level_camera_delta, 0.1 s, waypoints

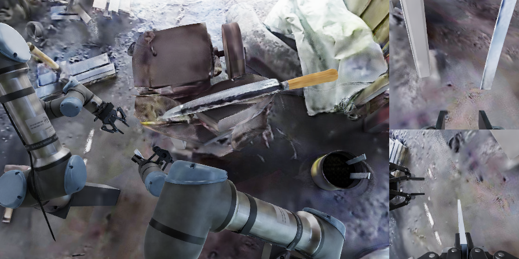R -374 1107 173, -45 81 37, 63 59 -51, 8. L -521 1238 356, 53 72 -45, -54 -12 -83, 42. Camera 1431, -13 96 26, 99 14 0

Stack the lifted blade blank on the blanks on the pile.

R500500500500501500492 L551442405498509478499
